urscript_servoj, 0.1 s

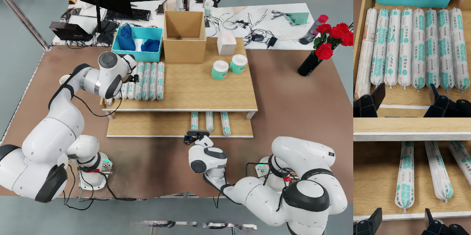R joints -13 -55 108 -143 17 153 87, 173 -72 102, 71 -3 -70, -4 -100 1, 70. L joints 1 -44 -35 -150 -13 131 -24, 378 312 353, 41 4 -91, 3 -100 -3, 71. Camera -279 26 1223, 45 2 -89, 2 -100 -1
servoj([-0.2343, -0.9672, 1.8897, -2.4998, 0.2887, 2.6691, 1.5155]) # right
rq_move(54) # right
servoj([0.0193, -0.7694, -0.6142, -2.6150, -0.2340, 2.2804, -0.4153]) # left
rq_move(50) # left

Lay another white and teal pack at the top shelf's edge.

servoj([-0.2526, -0.9729, 1.9110, -2.4934, 0.2979, 2.6856, 1.5175]) # right
rq_move(52) # right
servoj([-0.0045, -0.7960, -0.5884, -2.6396, -0.2487, 2.2821, -0.3971]) # left
rq_move(52) # left
